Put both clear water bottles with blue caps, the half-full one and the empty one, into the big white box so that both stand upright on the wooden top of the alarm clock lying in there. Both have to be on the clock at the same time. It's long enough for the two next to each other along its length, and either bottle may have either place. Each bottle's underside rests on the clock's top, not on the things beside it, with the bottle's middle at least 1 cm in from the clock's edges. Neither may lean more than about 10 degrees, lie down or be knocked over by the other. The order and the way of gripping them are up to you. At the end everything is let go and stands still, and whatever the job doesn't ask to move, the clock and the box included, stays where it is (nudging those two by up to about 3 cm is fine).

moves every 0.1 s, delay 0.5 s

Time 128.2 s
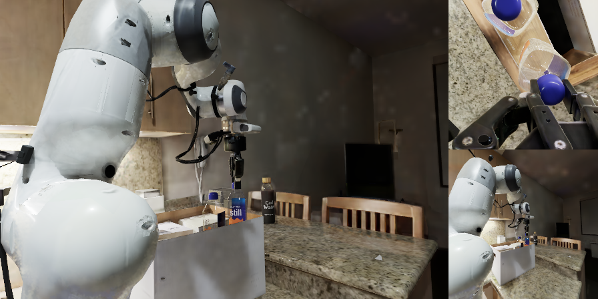C499 R507531472500600499483501599030e472450358

R502509504
R503507505
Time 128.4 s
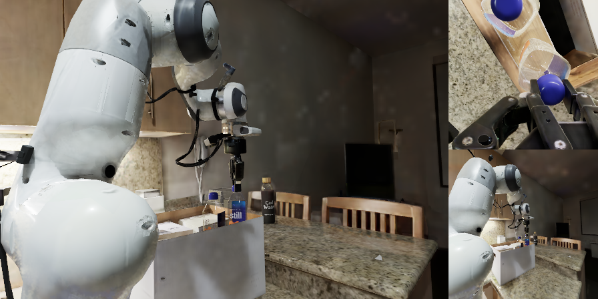C499 R507533471500600499483501599030e472450358

R503504505
R503503506
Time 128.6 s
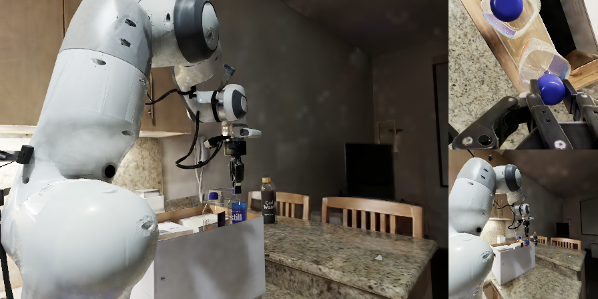C499 R507535471500600499483501599030e473450358

R503503505
R502503505
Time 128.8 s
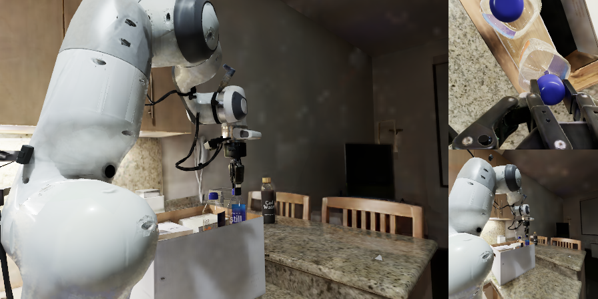C499 R507536471500600499483501599030e473450358

R502503505
R501503505
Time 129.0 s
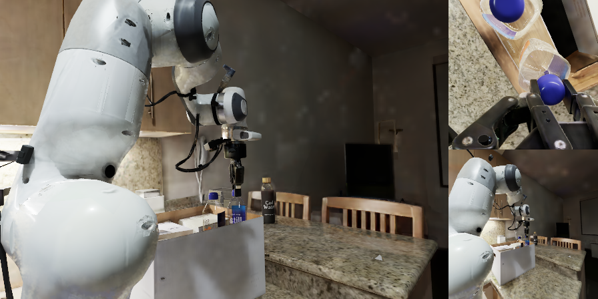C499 R507537471500600499483501599030e473450358

R500503504
R500502504
R500502503
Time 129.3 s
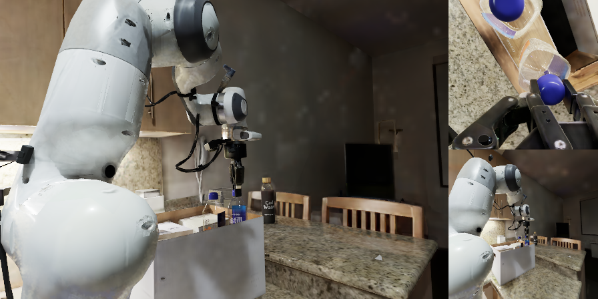C499 R508537471500600499483501599030e473450358

R500502503
R500502503
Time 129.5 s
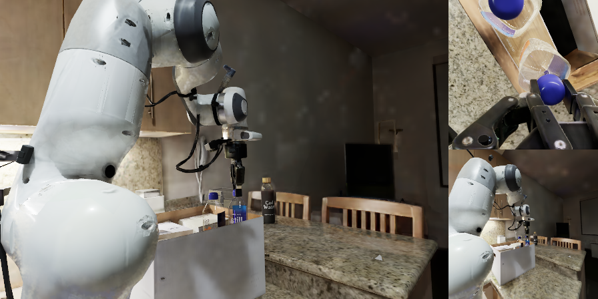C499 R508537471500600500484500599030e473450358

R499501502500500501540
R499500501500500501540
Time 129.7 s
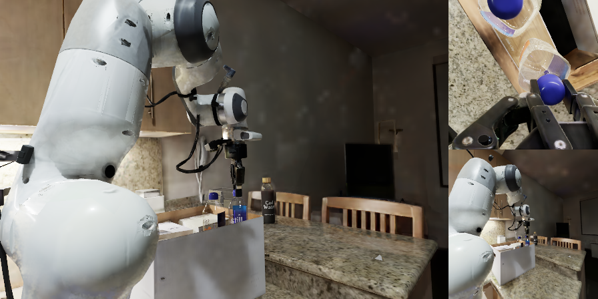C499 R508537472500600500484500599030e473451359

R499499500500500501540
R499496500500500500540
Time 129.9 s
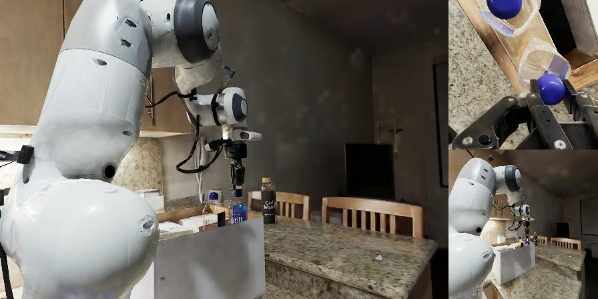C499 R508537472500600500484500599030e473451359

R500468500501500500540
R500442500501500500533
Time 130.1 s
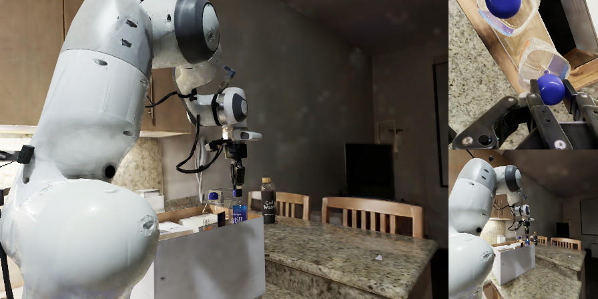C499 R508537472500600500484500599030e473451359

R499420498500500500524
R498409495500500500516
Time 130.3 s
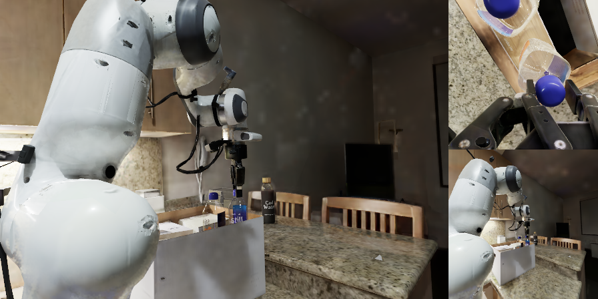C499 R508538472500600500484500599042e473451359

R496430493500500500507
R495455492
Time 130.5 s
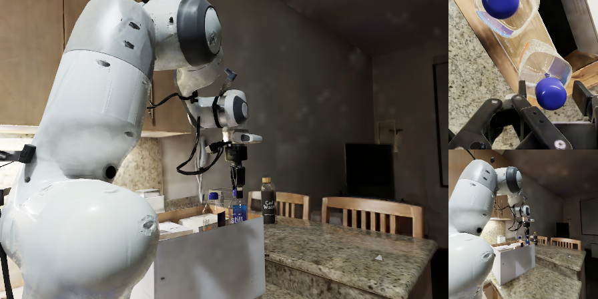C499 R508538473500600499484500599059e473451360

R495479492
R495491492
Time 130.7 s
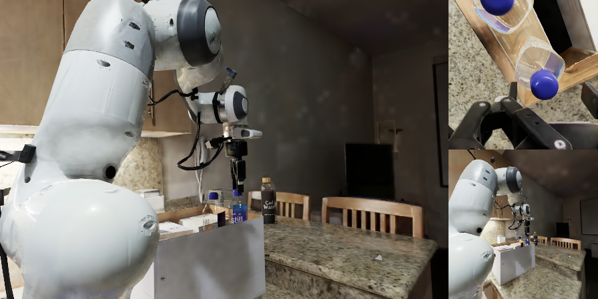C499 R509532474500600500484500599076e473451360

R495493492
R495493492
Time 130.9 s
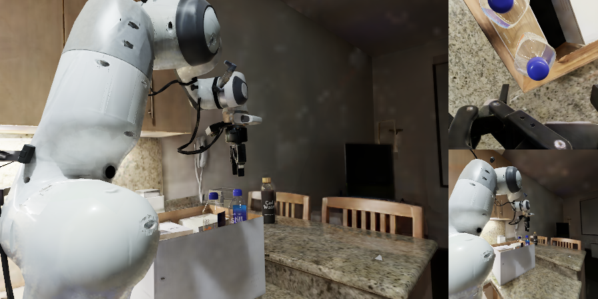C499 R509520474501600501484499599088e473451360

R496492494
R496493496
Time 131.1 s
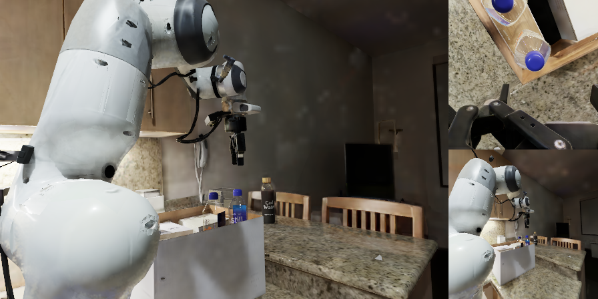C499 R509514474502600502484499599087e472451359

R497494497
R498496497
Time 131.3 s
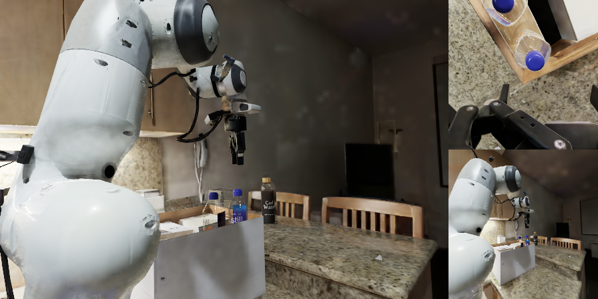C499 R509514474501600501484499599087e472451359

R499498498
hold
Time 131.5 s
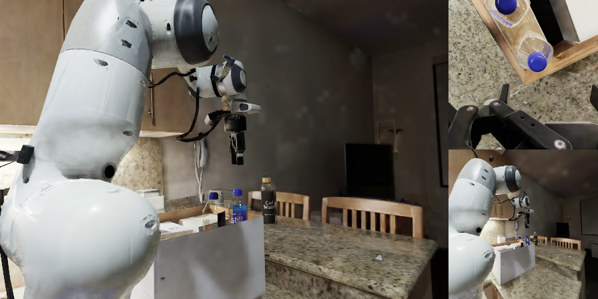C499 R509514473501600500484500599087e472451359

hold
R500502499
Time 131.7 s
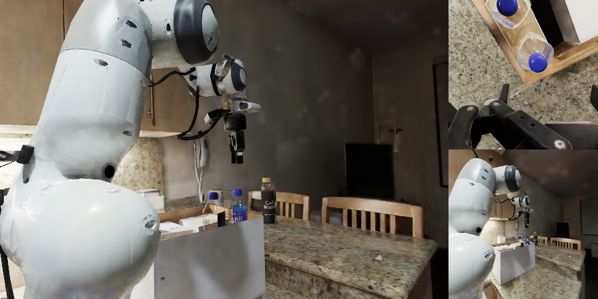C499 R508513473501600500485500599087e472451359

R500502499
R500502499
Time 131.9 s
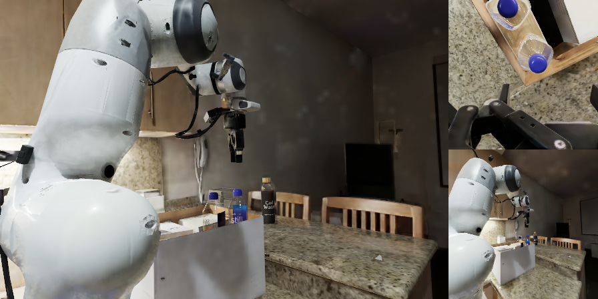C499 R508512473500600500485500599087e472450359

R500502499
R500502499
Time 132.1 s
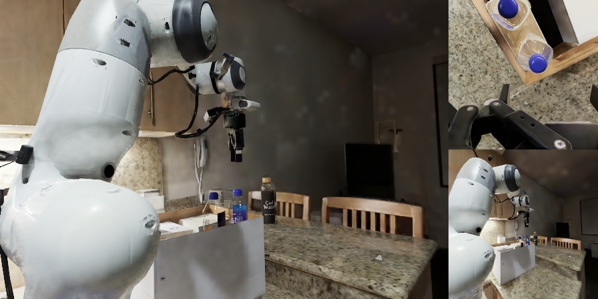C499 R508512473500600500485500599087e472450359

hold
hold
hold
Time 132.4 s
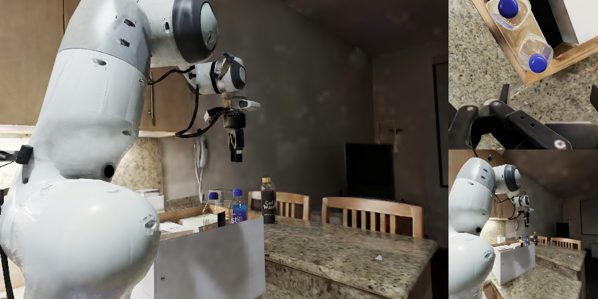C499 R508512473500600500485500599087e472450359

hold
hold
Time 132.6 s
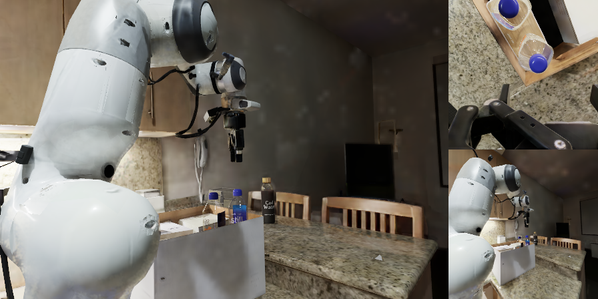C499 R508512473500600500484500599087e472450359

hold
hold
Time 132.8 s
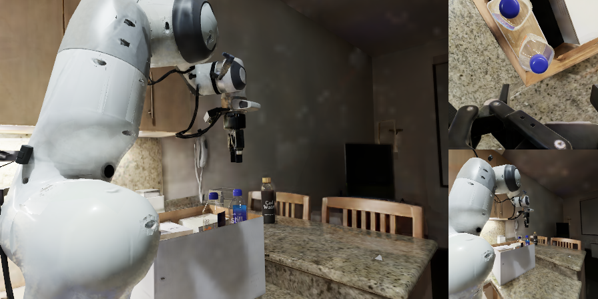C499 R508512473500600500484500599087e472450359

hold
hold
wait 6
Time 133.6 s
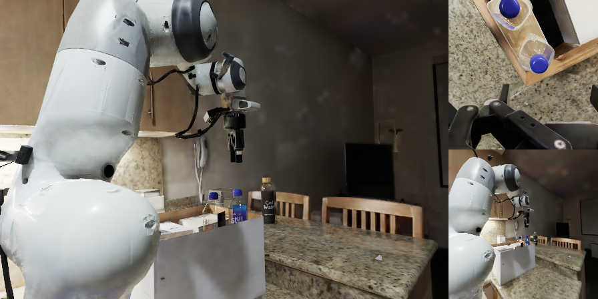C499 R508512472500600500484500599087e472450358

done
